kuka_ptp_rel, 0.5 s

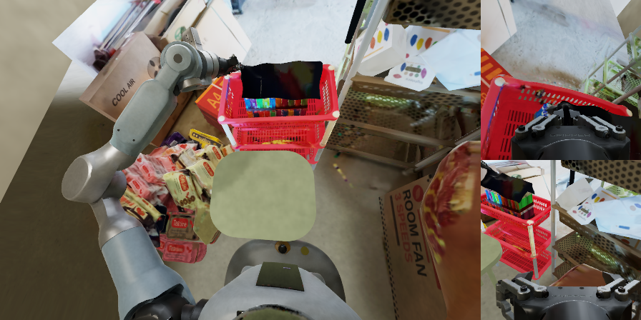R joints -141 33 137 91 47 -33 -80, 297 -574 864, 71 38 -59, 49 -87 3, 104. L joints 144 49 -132 -79 -145 34 -52, 730 138 804, 65 -31 -69, 0 -91 41, 9. Camera 163 -2 1330, 36 20 -91, 7 -98 -19

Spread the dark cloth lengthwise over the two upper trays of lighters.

L: PTP_REL {A1 -2.11, A2 -0.30, A3 6.27, A4 -1.06, A5 1.48, A6 -1.98, A7 2.14}
L: GRIP(0.0)
